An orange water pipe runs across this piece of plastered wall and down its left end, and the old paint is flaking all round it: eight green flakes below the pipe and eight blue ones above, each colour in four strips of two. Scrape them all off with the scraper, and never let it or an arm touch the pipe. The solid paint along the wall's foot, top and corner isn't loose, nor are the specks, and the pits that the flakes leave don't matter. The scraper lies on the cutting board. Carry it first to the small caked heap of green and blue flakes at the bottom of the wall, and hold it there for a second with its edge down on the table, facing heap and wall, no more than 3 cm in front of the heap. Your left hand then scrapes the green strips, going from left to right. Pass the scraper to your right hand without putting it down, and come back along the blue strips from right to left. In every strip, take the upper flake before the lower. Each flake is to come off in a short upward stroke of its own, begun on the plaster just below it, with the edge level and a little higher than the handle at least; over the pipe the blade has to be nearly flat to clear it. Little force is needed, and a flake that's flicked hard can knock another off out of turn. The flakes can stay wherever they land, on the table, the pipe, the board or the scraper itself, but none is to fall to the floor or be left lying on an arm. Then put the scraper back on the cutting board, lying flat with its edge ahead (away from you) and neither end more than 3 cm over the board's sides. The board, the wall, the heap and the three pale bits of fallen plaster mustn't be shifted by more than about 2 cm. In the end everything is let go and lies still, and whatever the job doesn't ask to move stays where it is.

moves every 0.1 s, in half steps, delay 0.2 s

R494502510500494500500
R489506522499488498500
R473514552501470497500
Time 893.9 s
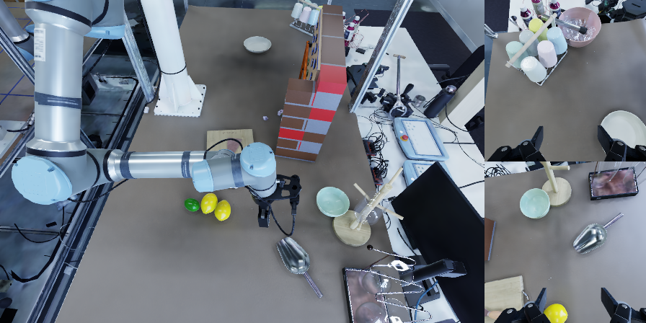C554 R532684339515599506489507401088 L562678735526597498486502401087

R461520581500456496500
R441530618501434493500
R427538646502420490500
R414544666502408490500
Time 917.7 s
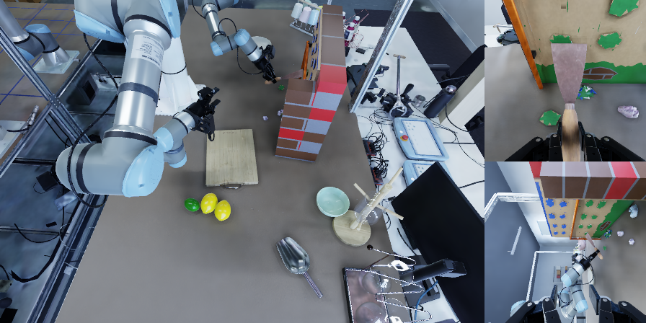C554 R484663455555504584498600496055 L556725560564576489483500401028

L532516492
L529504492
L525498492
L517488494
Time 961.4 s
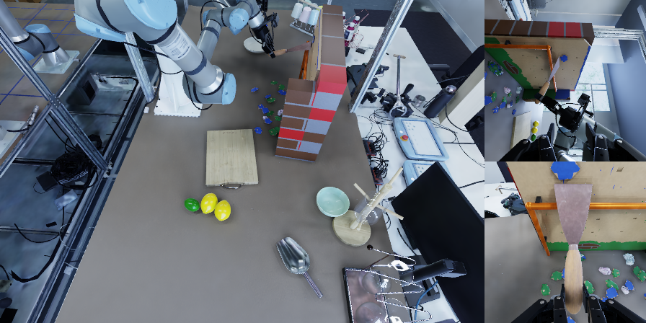C554 R549685561552585487480498402029 L530656608530496405501400504054

R510482497
R504474498
R502468499501500497490
R502468499499500494490
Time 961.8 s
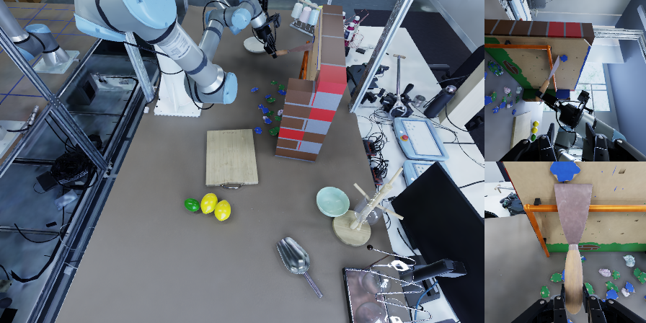C554 R550685560551585487480497402029 L530656608530496405501400504054

R500472500500500491490
R489486501498500487490
R479498504498500487490
R467496497498500492490
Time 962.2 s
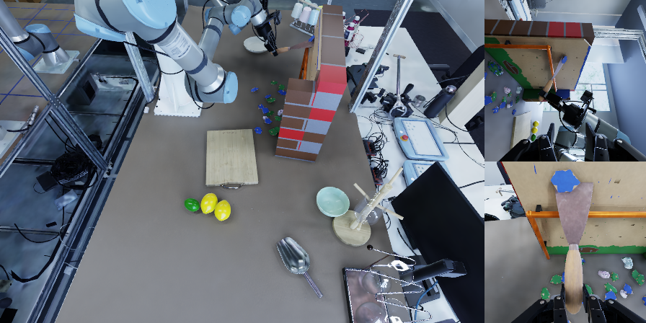C554 R551681560553584487480497402029 L530656608530496405501400504054

R456490489499500498490
R453480475500500504490
R450472465502500508490
R461478468502500508490
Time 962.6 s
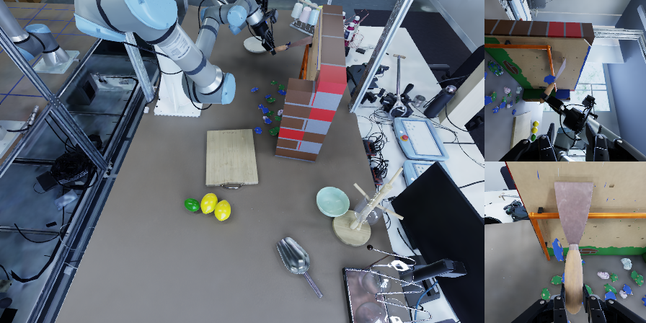C554 R548680560556582487480498402029 L530656608530496405501400504054

R472486476
R484492486
R491498491
R495500494
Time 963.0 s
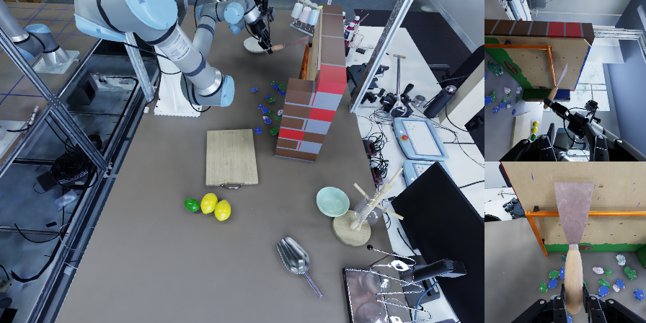C554 R543676557553584488480498402029 L530656608530496405501400504054

R498502496
hold
hold
hold
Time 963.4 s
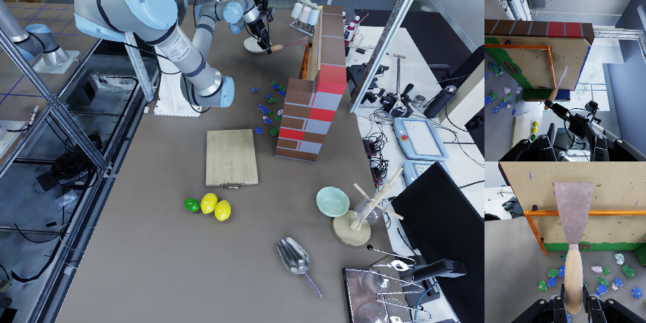C554 R542676556553584488480498402029 L530656608530496405501400504054

hold
R494498492
R487496484499500503490
R466488461500500509490
R445482441501498515490
R415474409504498525490
R394466381505498531490
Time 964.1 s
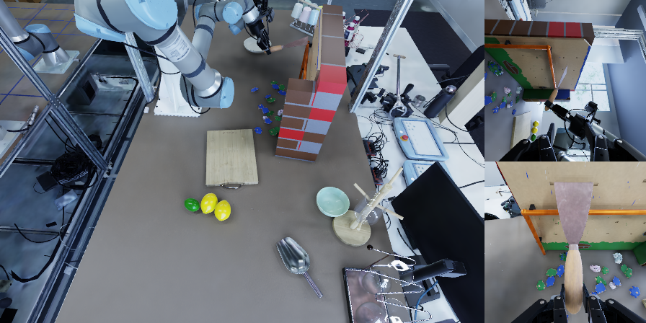C554 R541676554552585487480498402029 L530656608530496405501400504054

R374460360506498538490
R362456346507498539490
R356462334508498541490
R355468327507496539490
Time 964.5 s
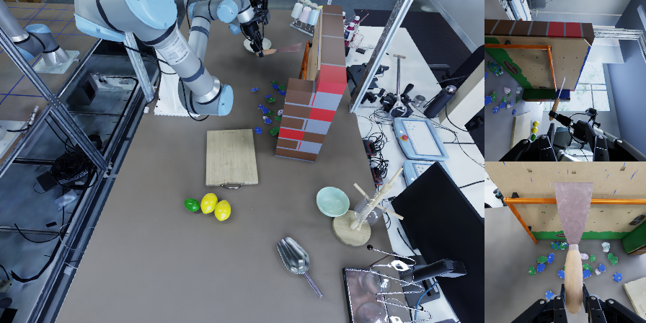C554 R529672541541591489481497402029 L530656608530496405501400504054

R357486319506496538490
R362502315505494536490
R370524313504492529490
R379544313502492526490
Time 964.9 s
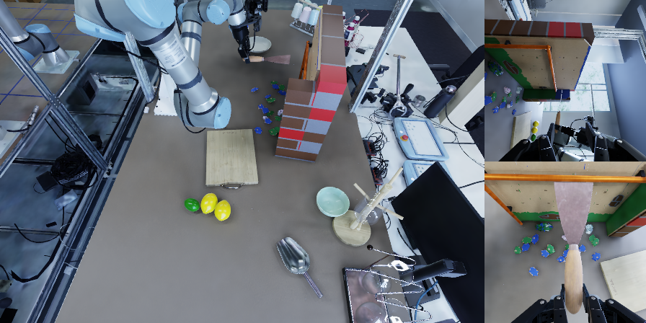C554 R512669521526596492483497402029 L530656608530496405501400504054

R392568313503490519490
R403586316501488515490
R415604321501488511490
R423616324502486508490
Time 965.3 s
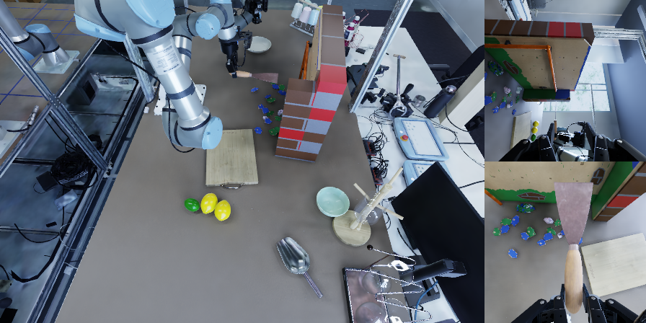C554 R498674498515599494486496401029 L530656608530496405501400504054

R429626327502486504490
R434632329501486502490
R436634328501486502490
R437636330500486500490
